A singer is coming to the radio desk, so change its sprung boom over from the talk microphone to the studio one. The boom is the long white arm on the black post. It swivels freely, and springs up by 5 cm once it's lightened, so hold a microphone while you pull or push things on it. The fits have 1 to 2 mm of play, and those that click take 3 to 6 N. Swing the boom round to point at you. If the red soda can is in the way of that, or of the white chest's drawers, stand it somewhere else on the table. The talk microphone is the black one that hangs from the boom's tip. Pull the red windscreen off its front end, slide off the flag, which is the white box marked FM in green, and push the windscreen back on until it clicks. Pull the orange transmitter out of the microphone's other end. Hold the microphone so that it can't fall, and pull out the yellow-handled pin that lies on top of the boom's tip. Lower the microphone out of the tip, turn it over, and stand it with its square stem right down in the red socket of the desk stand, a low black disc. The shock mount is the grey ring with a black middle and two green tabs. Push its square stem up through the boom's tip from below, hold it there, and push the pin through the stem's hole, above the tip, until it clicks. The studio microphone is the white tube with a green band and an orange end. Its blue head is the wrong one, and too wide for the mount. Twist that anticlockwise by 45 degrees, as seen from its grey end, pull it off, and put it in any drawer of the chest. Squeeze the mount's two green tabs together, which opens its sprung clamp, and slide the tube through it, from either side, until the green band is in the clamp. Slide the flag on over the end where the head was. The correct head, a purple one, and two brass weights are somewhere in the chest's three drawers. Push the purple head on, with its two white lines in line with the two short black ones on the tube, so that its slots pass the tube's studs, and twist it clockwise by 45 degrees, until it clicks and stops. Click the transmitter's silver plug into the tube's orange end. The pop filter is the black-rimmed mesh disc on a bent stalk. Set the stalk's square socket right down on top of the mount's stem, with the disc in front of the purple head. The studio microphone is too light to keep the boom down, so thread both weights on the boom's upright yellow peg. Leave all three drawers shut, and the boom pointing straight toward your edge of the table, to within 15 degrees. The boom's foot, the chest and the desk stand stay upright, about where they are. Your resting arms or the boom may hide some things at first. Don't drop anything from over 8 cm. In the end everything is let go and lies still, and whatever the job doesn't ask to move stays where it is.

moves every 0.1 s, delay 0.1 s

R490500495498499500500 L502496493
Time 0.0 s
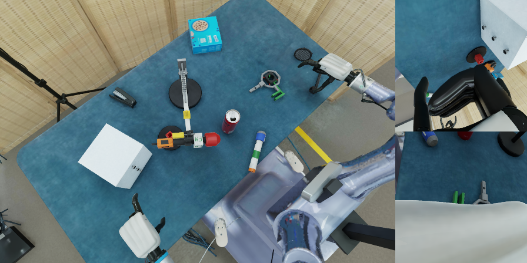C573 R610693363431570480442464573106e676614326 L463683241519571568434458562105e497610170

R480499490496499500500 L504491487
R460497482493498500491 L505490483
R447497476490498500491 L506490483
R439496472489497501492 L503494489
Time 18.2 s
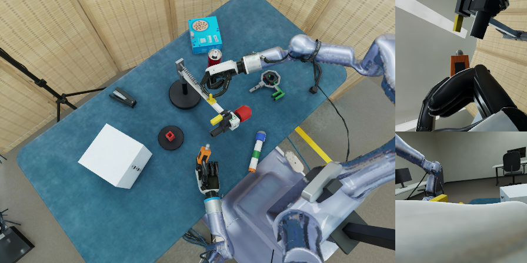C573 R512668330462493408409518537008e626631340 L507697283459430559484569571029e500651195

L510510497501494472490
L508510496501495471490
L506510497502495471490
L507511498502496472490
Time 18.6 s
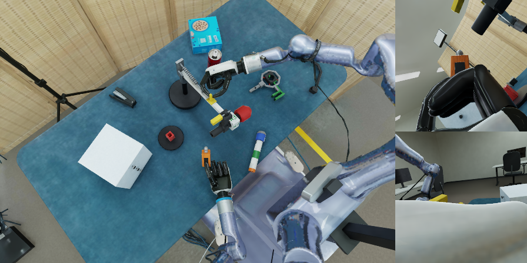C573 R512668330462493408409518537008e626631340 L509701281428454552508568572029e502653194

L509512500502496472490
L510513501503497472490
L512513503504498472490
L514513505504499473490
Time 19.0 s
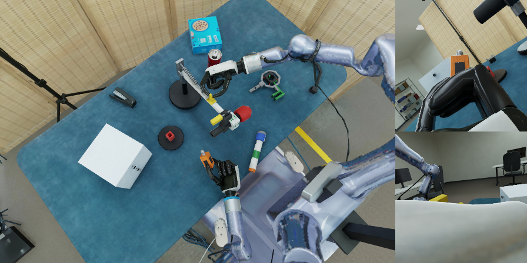C573 R512668330462493408409518537008e626631340 L512706281412487545531556577029e503654195

L516513506504499473490
L516513506503499473490
L516512505503500473490
L516512504504500473490
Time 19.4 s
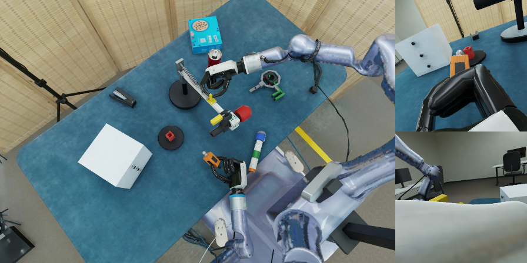C573 R512668330462493408409518537008e626631340 L518713283413524543549534580029e503655198

L515510501504499473490
L514509500503499473490
L511510499502499476490
L509511498502499480490
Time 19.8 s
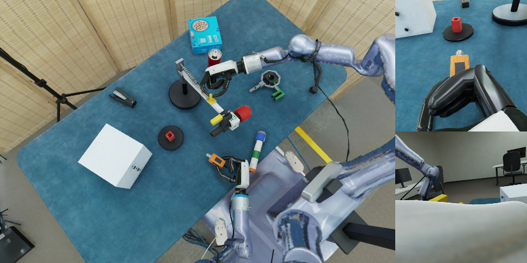C573 R512668330462493408409518537008e626631340 L524718283429555543556508583029e504657200

L506516499501500489490
L503519500501501497490
L501515500
L500509500
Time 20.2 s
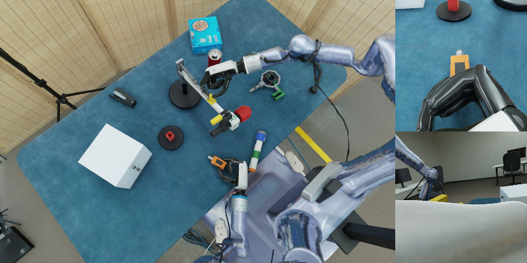C573 R512668330462493408409518537008e626631340 L525725282435562543556501583029e507659202

L501504500
L501501500
hold
hold
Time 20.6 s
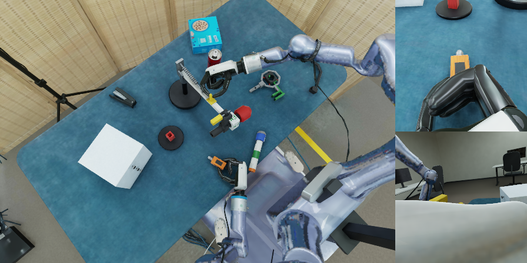C573 R512668330462493408409518537008e626631340 L525725282435562544556501583029e508660202

L501500500499500499526
L501500500499500499526
L500500500500500500519
L500500500500500501505
L502496499
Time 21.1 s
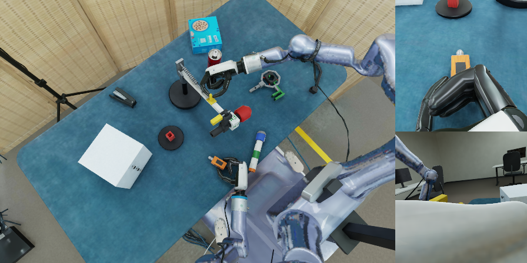C573 R512668330462493408409518537008e626631340 L525725282435562543556501583041e507660202

L505493497
L505483497500501502500
L506475498499502505500
L494469508499505514500
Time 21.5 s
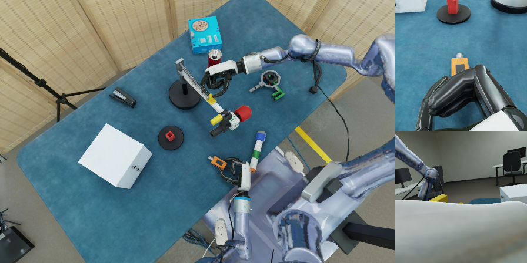C573 R512668330462493408409518537008e626631340 L528718281433559544557504582041e504656201

L482467518499508522500
L476469520500507527500
L478472517500506528500e485481501
L481477511500503528500e492488496
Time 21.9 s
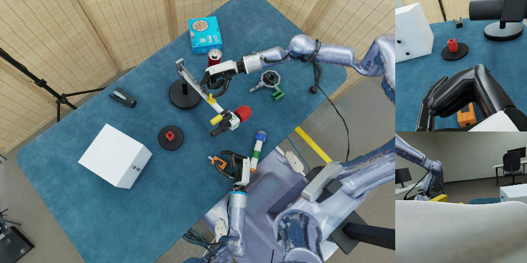C573 R512668330462493408409518537008e626631340 L520705288420530552559528576041e497649202

L483479506501501528500
L486484502500500528500
L487487499500499528500
L490490498500499528500
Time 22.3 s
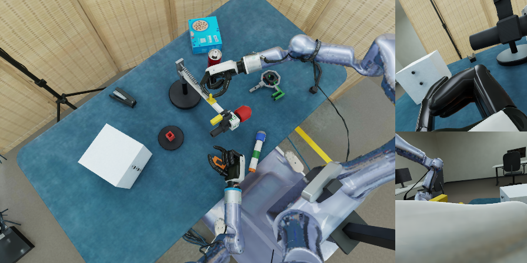C573 R512668330462493408409518537008e626631340 L514697290416492553543550575041e496647200

L491490497500499528500
L492491498500499528500
L493492499500500528500
L493492501500501528500
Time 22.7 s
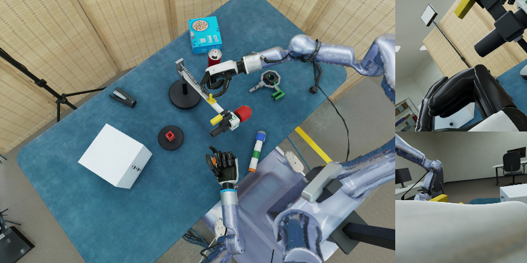C573 R512668330462493408409518537008e626631340 L511693289428457554518563575041e497649198

L493491503500502529500
L492491505500503529500
L492491507500504529500
L490491507501505529500
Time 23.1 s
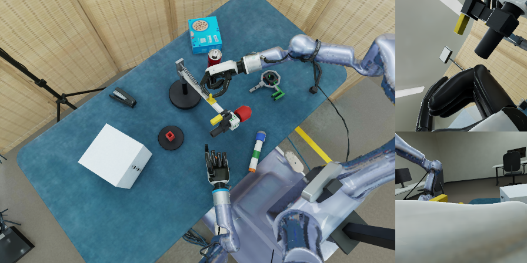C573 R512668330462493408409518537008e626631340 L508689290456431557492566575041e497649199

L489492507501505529500
L488493507501504530500
L487493506502503530500
L488495504502502530500
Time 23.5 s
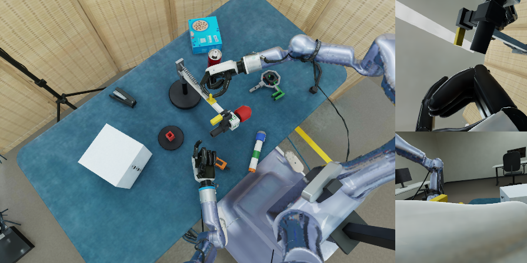C573 R512668330462493408409518537008e626631340 L504687293493418557470557577041e496647201

L489496503502501530500
L493497503501500530500
L495498503501500530500
L499500504501500529500
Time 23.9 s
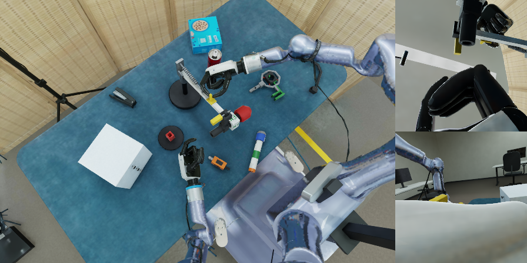C573 R512668330462493408409518537008e626631340 L501686294530423557449537578041e496647202

L502501505501500529500
L508501508501501528500
L511501510501501529500
L516501513500502529500
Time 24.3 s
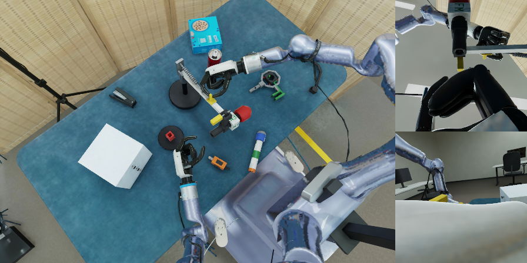C573 R512668330462493408409518537008e626631340 L504688296561444556438511578041e496648204

L518501514500502528500
L515500512500502520500
L511500509500501513500
L506500505500501506500
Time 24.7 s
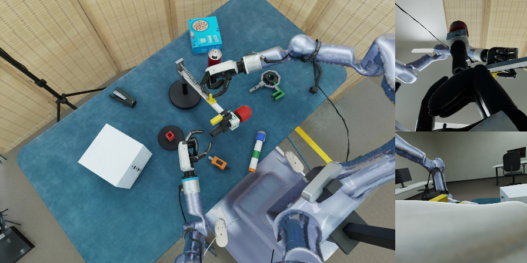C573 R512668330462493408409518537008e626631340 L510688301577468555440491579041e496648206

L502499502
hold
hold
L504501504
L508501507500502500500
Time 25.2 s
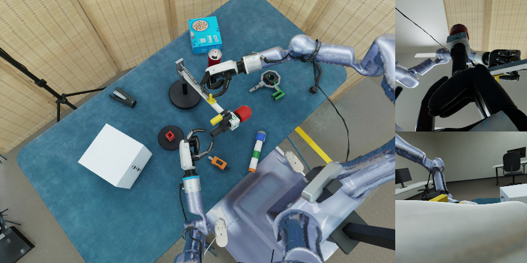C573 R512668330462493408409518537008e626631340 L510688302578468554440491580041e496648207

L513501510
L515501512500502500500
L512501510
L508500507
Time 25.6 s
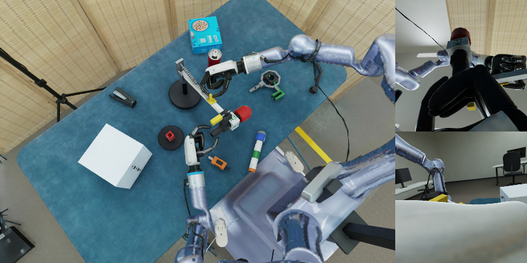C573 R512668330462493408409518537008e626631340 L516689306579468552443491581041e497649209

L504500504499500500460
L502500502500500500460
L499500501500499500479
L499500501500500500479
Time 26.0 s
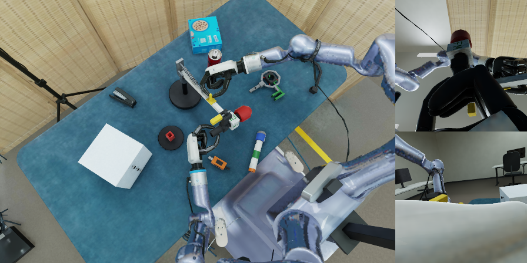C573 R512668330461493408409518537008e626631340 L517689306579468552443491581026e497650209

L499500501500500500479
hold
hold
hold
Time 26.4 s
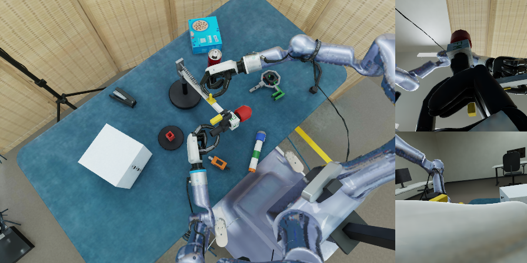C573 R512668330461493408409517537008e626631340 L517689306579468552443491582027e497650209

hold
R500501500500500500528
R500501500500500500528
R500501500500500499515
R503505500501500498505
R504504504
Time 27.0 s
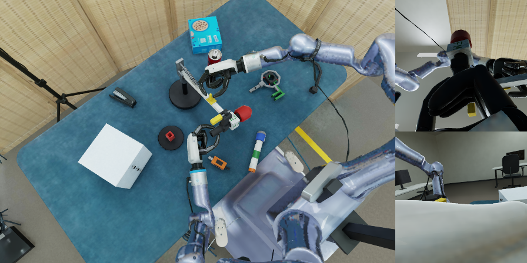C573 R511666331461492408409517537022e626631340 L517689306579468552443491582027e497650209

R505504507
R511500514502501499506
R516497519502501499506
R527503514506507500517
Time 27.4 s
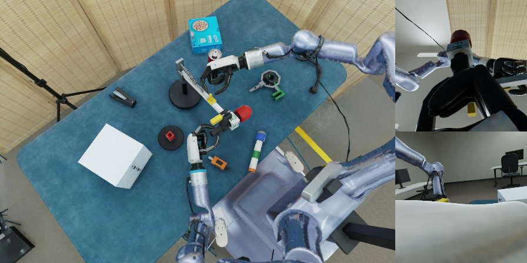C573 R514664336460493409409516539025e631629341 L517689306579468552443491582027e497650209

R536511504509512500516
R541523496511515498524
R540529495513518498519
R542529491513518498524
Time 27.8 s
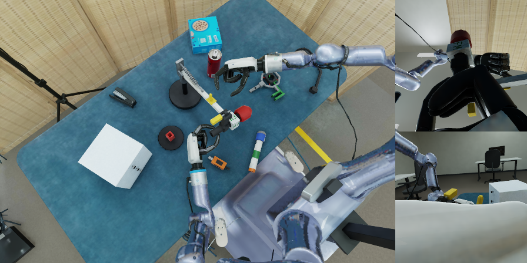C573 R528669333443505418419508558051e647626340 L517689306579468552443491582027e497650209

R542527492513518499518
R539528494512518499512
R536530493512518500507
R526525495509514501505
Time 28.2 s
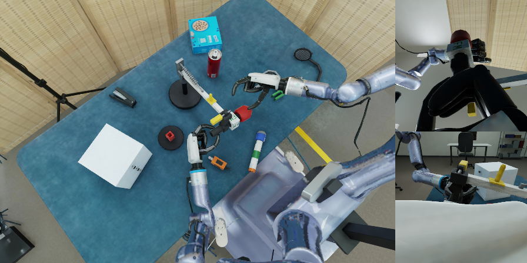C573 R544679330424520438436495577068e657629335 L517689306579468552443491582027e497650209

R516519497505509501500
R507510499503504500500
R503505497
R501502497
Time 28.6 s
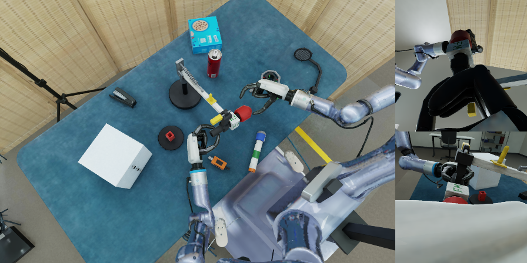C573 R547683330419521446443491582068e660639330 L517689306579468552443491582027e497650209

R501503497
R501503497
R501503497
R501503497
R501503497
R501503497
R501502498
R501502499
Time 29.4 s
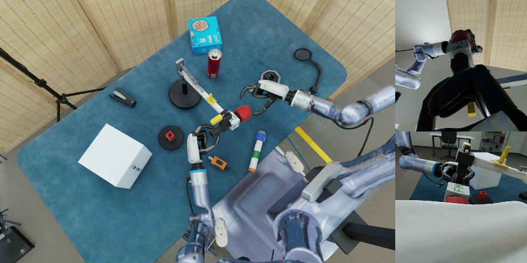C573 R548683330419521446443491582068e660639330 L517689306579468552443491582027e497650209

hold
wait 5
R497504497
R495507494
R492510491
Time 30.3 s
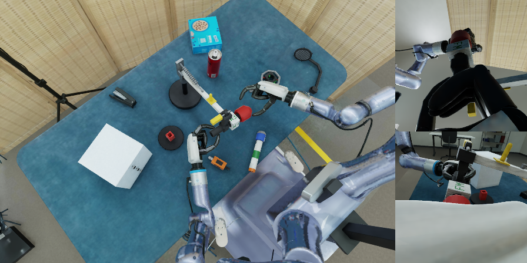C573 R547685328419521445443491581068e659641329 L517689306579468552443491582027e497650209

R490511489500500499500
R491509491
R494505494
R497503498501500500460
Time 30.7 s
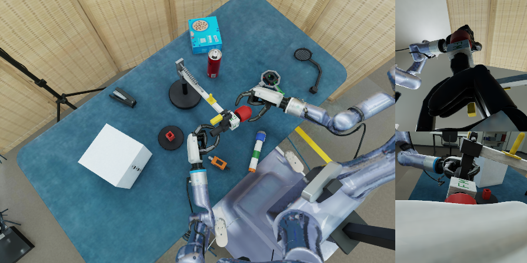C573 R544689325419522445443492582068e656645328 L517689306579468552443491582027e497650209

R498500499501500500460
R499499501500500500460
R499499501500500500460
R500499501500500500460
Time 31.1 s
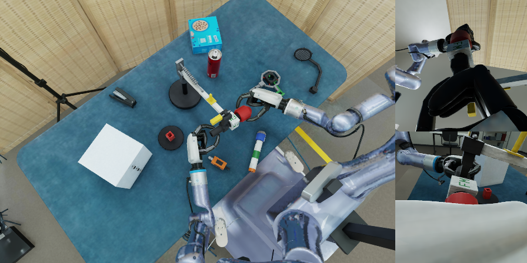C573 R543690325419522445442492581053e655646328 L517689306579468552443491582027e497650209

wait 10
R501500501
R503500502
R508501505
R511501508
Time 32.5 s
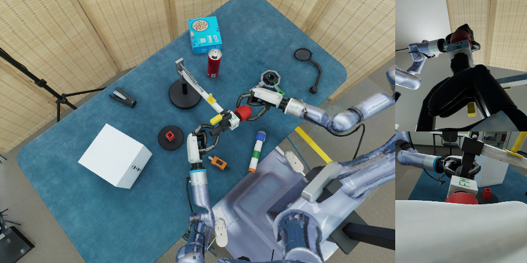C573 R545689325419522445442492581053e657644328 L517689307579468552443491582027e497650210

R517502513
R520503515
R519504514
R515503510
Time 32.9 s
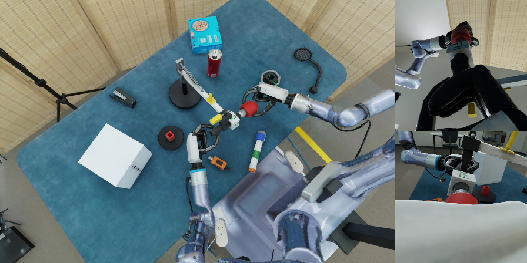C573 R551690331419522445443492582053e662640328 L517689307579468552443491581027e497650210

R508502504
R503502501
hold
hold
